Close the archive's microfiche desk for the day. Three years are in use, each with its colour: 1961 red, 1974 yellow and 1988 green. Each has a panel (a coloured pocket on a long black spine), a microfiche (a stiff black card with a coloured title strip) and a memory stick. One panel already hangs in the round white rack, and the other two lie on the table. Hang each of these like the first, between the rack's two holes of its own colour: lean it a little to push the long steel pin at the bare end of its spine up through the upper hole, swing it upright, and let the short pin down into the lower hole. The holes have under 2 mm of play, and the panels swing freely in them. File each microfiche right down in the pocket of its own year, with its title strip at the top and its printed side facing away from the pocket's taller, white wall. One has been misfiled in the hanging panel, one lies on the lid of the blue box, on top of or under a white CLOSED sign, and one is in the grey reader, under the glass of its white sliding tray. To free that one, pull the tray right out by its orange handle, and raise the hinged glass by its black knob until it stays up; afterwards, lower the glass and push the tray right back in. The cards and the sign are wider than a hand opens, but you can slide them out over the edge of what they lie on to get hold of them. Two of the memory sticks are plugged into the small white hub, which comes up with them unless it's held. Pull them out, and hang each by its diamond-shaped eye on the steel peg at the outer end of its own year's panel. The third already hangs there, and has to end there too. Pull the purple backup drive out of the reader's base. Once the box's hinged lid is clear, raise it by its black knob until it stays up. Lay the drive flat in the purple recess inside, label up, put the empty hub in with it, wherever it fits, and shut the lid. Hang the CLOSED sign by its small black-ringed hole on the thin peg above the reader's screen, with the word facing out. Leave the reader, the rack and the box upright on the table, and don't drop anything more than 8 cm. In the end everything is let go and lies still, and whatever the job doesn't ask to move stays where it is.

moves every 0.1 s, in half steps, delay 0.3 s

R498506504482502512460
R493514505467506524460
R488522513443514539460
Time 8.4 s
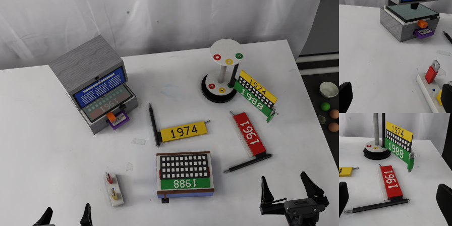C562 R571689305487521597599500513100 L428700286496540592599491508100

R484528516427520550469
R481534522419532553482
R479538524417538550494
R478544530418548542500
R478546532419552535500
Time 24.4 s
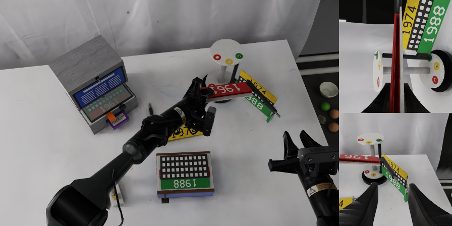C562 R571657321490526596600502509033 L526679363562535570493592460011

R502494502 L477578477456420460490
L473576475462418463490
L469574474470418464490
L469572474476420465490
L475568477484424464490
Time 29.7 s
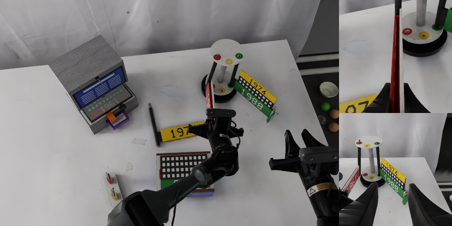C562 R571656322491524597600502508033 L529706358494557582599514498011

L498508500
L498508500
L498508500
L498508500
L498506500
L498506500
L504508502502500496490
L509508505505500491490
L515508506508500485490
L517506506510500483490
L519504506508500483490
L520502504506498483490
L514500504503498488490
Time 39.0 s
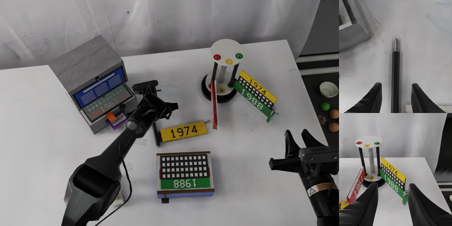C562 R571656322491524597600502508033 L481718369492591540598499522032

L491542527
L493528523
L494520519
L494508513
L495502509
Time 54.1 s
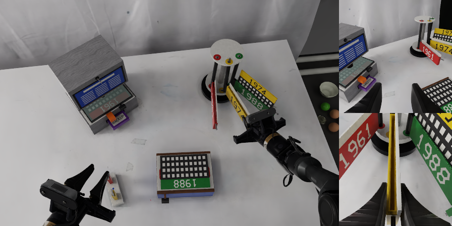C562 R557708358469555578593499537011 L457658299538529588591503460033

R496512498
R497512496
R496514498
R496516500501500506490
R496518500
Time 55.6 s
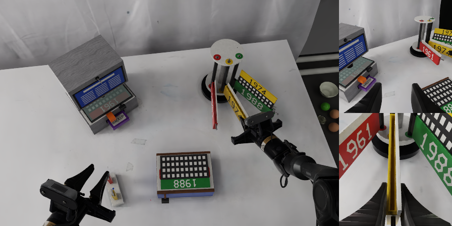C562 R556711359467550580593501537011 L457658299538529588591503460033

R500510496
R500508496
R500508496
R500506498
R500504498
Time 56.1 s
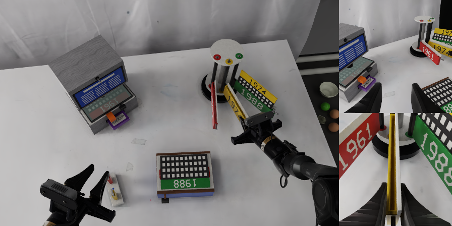C562 R556712360467549580593501537011 L457658299538529588591503460033

R500504498
R500504498
R500504498
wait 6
R500502498500500500523
R500502498500500500523
R500500500500500500517
R500492504
R499490506
R500490504
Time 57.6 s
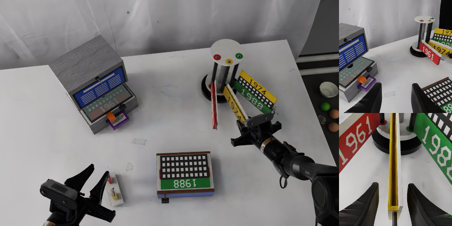C562 R556714359467551579593502537032 L457658299538529588591503460033

R500490504
R500492504
R500492504
R500492504
R500494504
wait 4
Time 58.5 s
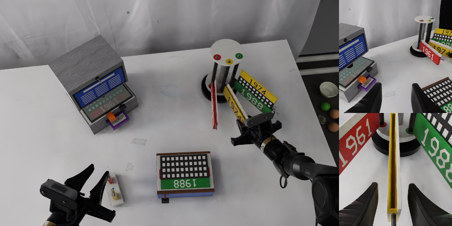C562 R556713359467550580593502537033 L457658299538529588591503460033

R506484483
R515468463
R524454451
R529456443
R554462472504500500500
R576470501510502503500
R601476530517500506500
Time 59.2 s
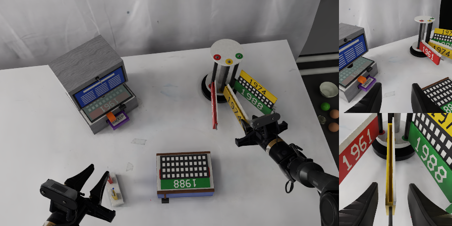C562 R558707356468548581593501536033 L457658299538529588591503460033

R611474552525498509500
R601474561529492510500
R589472561531486510500
R541484559525486507467
R497498558518488504467
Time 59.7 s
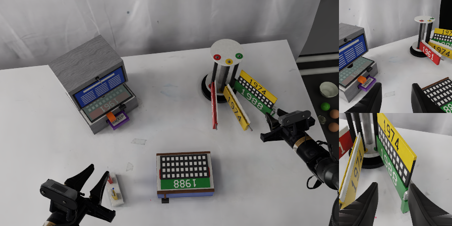C562 R578698359469538587594500534033 L457658299538529588591503460033

R462512544508492503481
R450516532504496502500
R456512511502500502500
R466510494502506500500
R474512483498510500500
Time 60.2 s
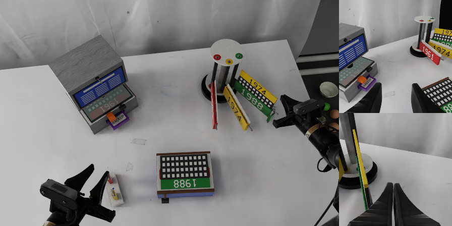C562 R584696371463525589592499539000 L457658299538529588591503460033

R477510477498510500500
R479508477498510500500
R479508477498510500500
R479508477498510500500
R478508479498510500500
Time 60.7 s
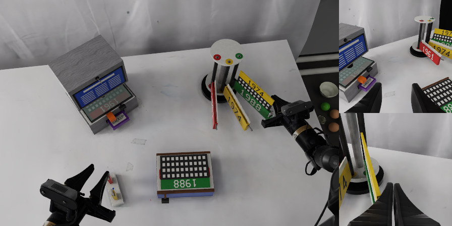C562 R577697370467523591594499535000 L457658299538529588591503460033

R486508484498506500500
R493508489
R497508494
R497508494
R499508494
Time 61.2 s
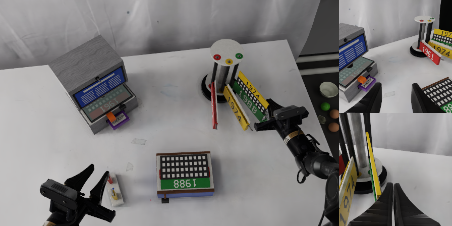C562 R573697367472523593596500529000 L457658299538529588591503460033

R498506496
R498504498
hold
hold
hold
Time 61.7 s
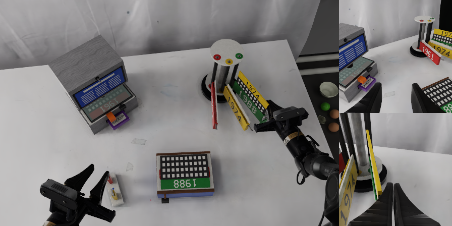C562 R573698367472524593596499529000 L457658299538529588591503460033

hold
R511498493
R524496489
R527492479
R526490471
R518488466500496502500
R515486463498492504500
R494484465490480503500
R478484467482470502500
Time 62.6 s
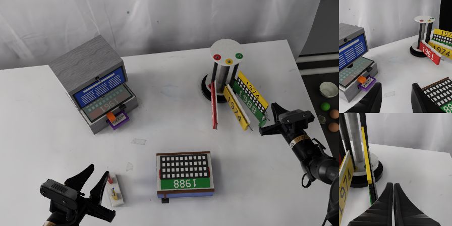C562 R577697364473525593596499528000 L457658299538529588591503460033

R472484481473466493500
R477482491468466482500
R490486499472476481532
R500492502478484481532
R504498500487494488522
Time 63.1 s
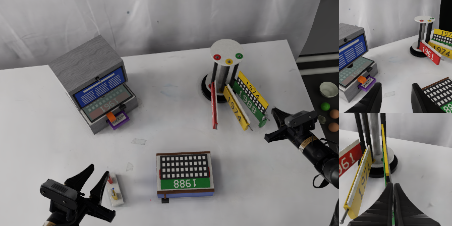C562 R575694357461532586591502541000 L457658299538529588591503460033

R504498502493498493500
R504498502
R503496504
R503496504
R505496505
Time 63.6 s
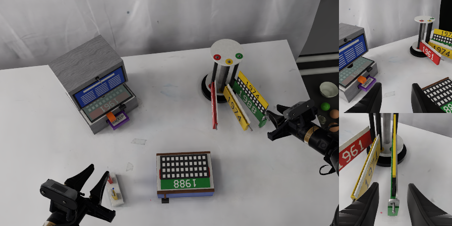C562 R574693357455547576586499552031 L457658299538529588591503460033

R504496502
hold
hold
hold
hold
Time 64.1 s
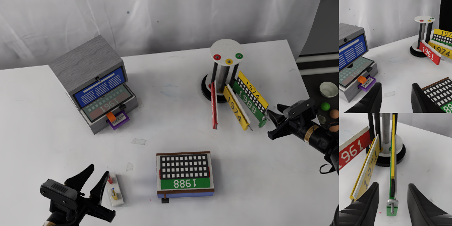C562 R574692357455548576586499552031 L457658299538529588591503460033

R490510519
R478520536
R472528547
R474532547
R481526538
R486520529
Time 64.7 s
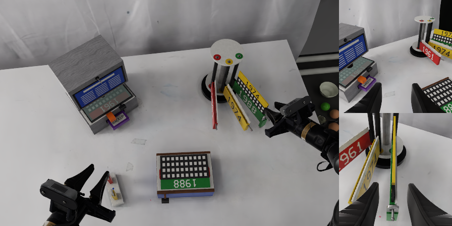C562 R573693359455548575585498552031 L457658299538529588591503460033

R494514517
R497510510
R500508504
R500506504
R500506502500502500469
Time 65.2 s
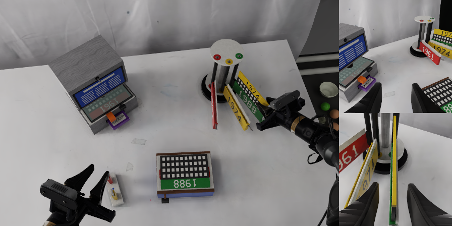C562 R569697366456548576586498552031 L457658299538529588591503460033

R500506502500502500469
R500506502500500500483
R498506500
R498506498
R498506498
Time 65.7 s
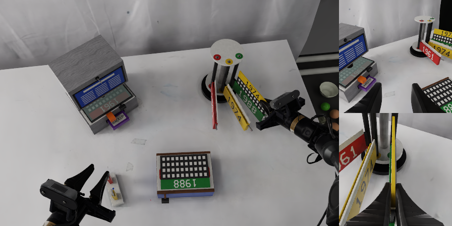C562 R569697367456548576586497551004 L457658299538529588591503460033

R498506498
R498504498
R498504498
R498504498
R500504500
R500504500
hold
R498504500
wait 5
R500486498
R500468498
R500454496503500504497
R505444493510498503497
R508444485523498509497
R509448479533498514497
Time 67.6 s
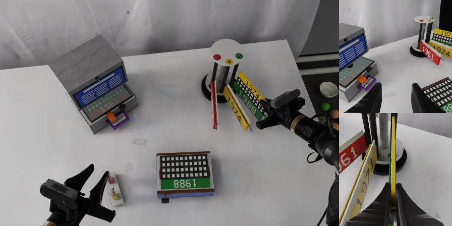C562 R569697367456548575586500550004 L457658299538529588591503460033

R500436482529500510497
R494416487524504505497
R484406482518510502497
R477404475518518502497
R455410454517522506497
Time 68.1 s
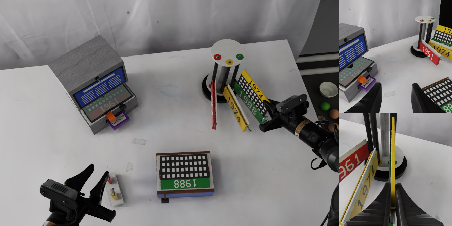C562 R570693364454540579587501550004 L457658299538529588591503460033

R435410440519524508497
R429426455519514508497
R428440475518502504497
R441456501516492502497
R450470512514488498497
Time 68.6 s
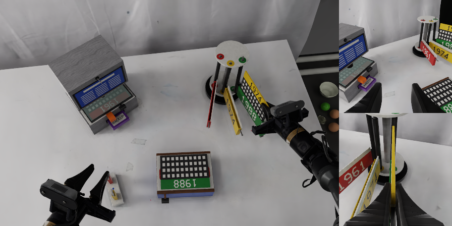C562 R565686357468540586594502534004 L457658299538529588591503460033

R460470511515486496497
R467464510517486496497
R467460506517486496497
R467460504517486496497
R469460504517486496497
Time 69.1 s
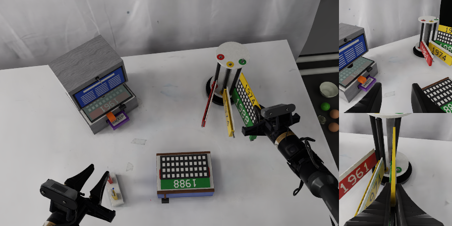C562 R560687356472540587596505529004 L457658299538529588591503460033

R469458504517486496497
R469460504517486496497
R471462505515486496497
R475464503514488498497
R484470502512492501497
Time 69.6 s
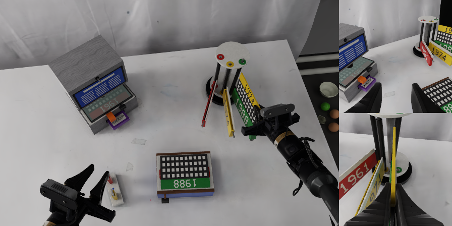C562 R560687356472540587596505529004 L457658299538529588591503460033

R492474503510496503497
R500478504505500505497
R505480505505502507497
R507484505503504506497
R509484505503506506497
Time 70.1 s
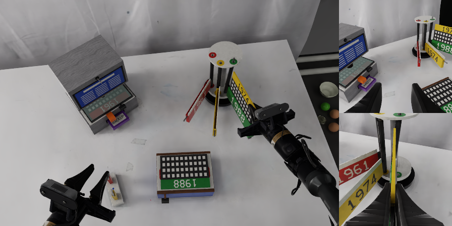C562 R556685356467538586593499536004 L457658299538529588591503460033

R511488505502506504497
R514500504498508504497
R520520502490510501497
R522530501488510501497
R524530501488512501497
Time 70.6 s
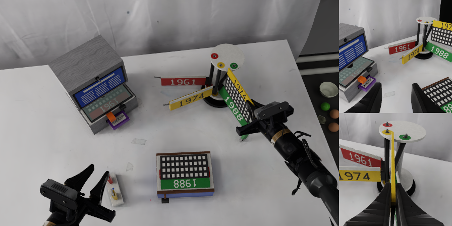C562 R553679356462531587592498540004 L457658299538529588591503460033

R522530501488510501497
R522528501488510499497
R518528498490508499497
R516526498490506497497
R514526498490506497497
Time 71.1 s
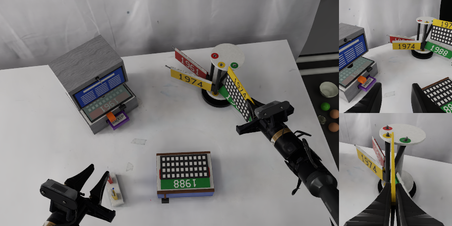C562 R553678357463530588592500539004 L457658299538529588591503460033

R512524497492504497497
R510520497492502497497
R506518497494502497497
R502514498
R492506497
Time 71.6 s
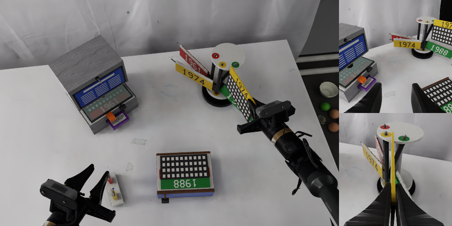C562 R554679357464531588593501537004 L457658299538529588591503460033

R480488496506492501497
R480484496508492501497
R480484498508492501497
R486486498506494501497
R490490499
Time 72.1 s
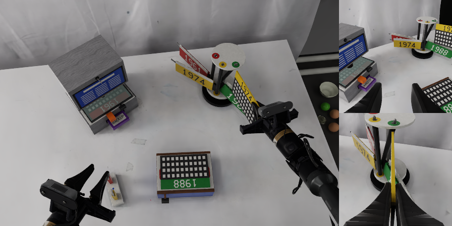C562 R558684357469537588595502532004 L457658299538529588591503460033

R496494500
R498496500
hold
hold
hold
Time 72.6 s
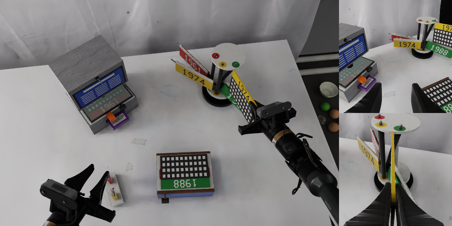C562 R556682357466535588594501535004 L457658299538529588591503460033

hold
R506496483 L504510500500506514500
R512496465 L510518499500512530500
R501498456500494496497 L516534498501522555500
R489504454501488492497 L519544496502528571500
R451506456506472483497 L517546496502534583500
R421510456513458475497 L515546496504536585500
R395510453518446470497 L511544495504538585500
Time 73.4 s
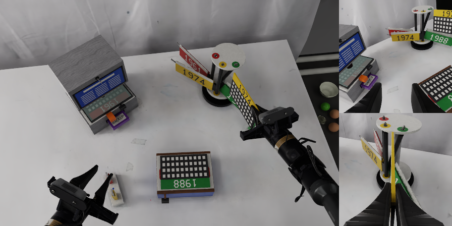C562 R556681352465533587593499538004 L459662299539536585586519453033

R385510448522438466497 L509544495504540583500
R384512442524438469497 L504540497505538577500
R387516438524438469497 L504536497503536571500
R391518434526438471497 L500526496503528555500
R394518431525438473497 L498518498503522543500
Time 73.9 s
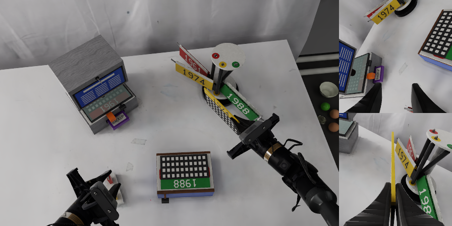C562 R538680342444531576574479563004 L463672298534556575546560435033

R396514427529436477497 L496508500501512524500
R397508423531436480497 L496500502501504512500
R399504421534436484497 L496496502
R401504418534436486497 L498496500
R411502421533440490497 L498496500
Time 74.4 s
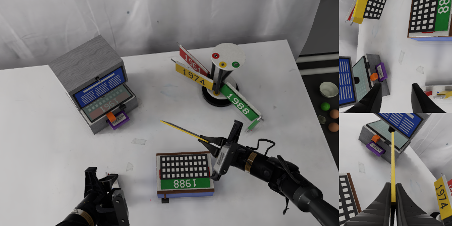C562 R516682328420531551535454582004 L463678297528565571513570430033

R419502422531444492497 L498496500
R439502440525458495497 L496498502
R455504454519468496497
R475506477510482497497
R489506493504492498497
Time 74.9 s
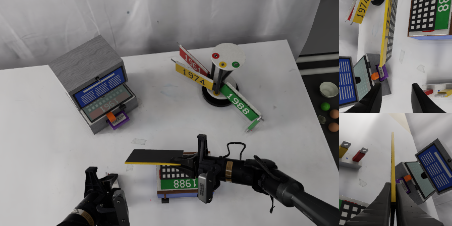C562 R497682311407529521496434575004 L463677297527565571512571430033

R496506502
R498506504
R498506504
R498506504
R498506504
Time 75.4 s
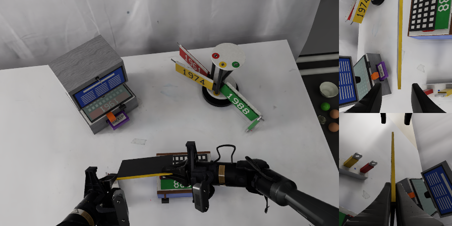C562 R493682306405529512487428569004 L463677297527565571512571430033

R500504504
hold
hold
hold
L505514509
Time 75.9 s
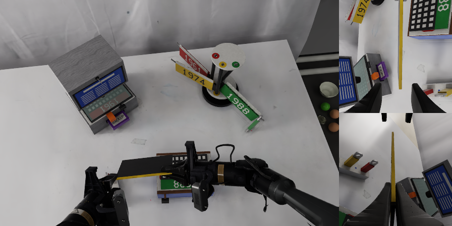C562 R492683306405529512487429569004 L463677297527565571512571430033

L508528519
L513536528500500496500
L514540532
L514534532
L513530530
L511522524
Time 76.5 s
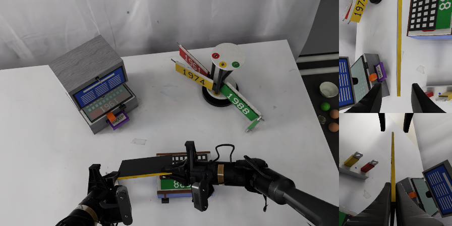C562 R492683306405529512487429569004 L464681300527566570513570430033

L508518517
L505512509
L502508502
L502506500
L500506498
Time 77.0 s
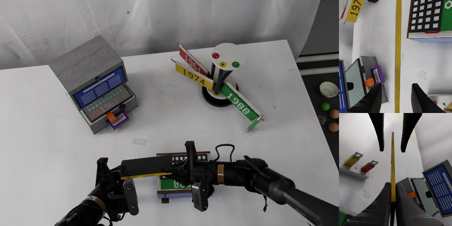C562 R492683306405529512487429569004 L466686306527566570513570430033

L500504498500500500467
L500504498500500500467
L502504498500500500481
L502502500
L500502500
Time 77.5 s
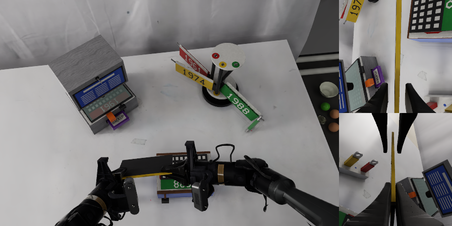C562 R492683306405529512487429569004 L466687306527566570513570430011

hold
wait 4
R500498498500500500523
R500498498500500500523
R500500498500500500516
hold
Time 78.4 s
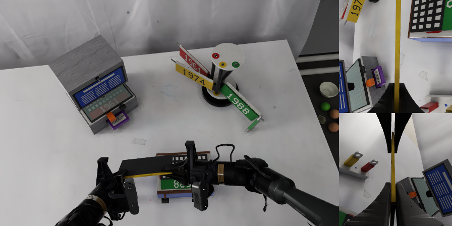C562 R492683306405529512487429570007 L466687306527565571513570430004

hold
hold
hold
hold
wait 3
R521494496
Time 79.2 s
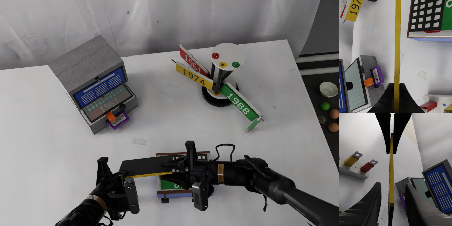C562 R492682306405529512487429569026 L466688306526566570513570430004

R541490495
R557486495
R563486496500502498500
R560496517502512496500
R558506539507524495500
